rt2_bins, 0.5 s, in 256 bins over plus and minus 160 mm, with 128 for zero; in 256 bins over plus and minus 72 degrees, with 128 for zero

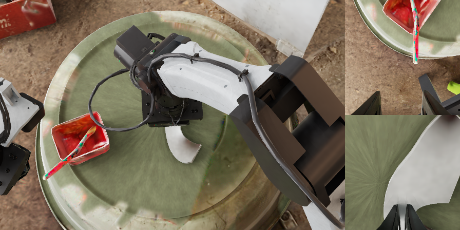R 297 -3 205, 2 0 -100, 0 -100 0, 8. L 193 243 360, 14 -8 -99, -54 -84 -1, 40. Camera 1 -9 1043, 34 1 -94, -7 -100 -4

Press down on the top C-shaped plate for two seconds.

0 120 122 193 133 121 128 129 128 128 128 128 128 128 152
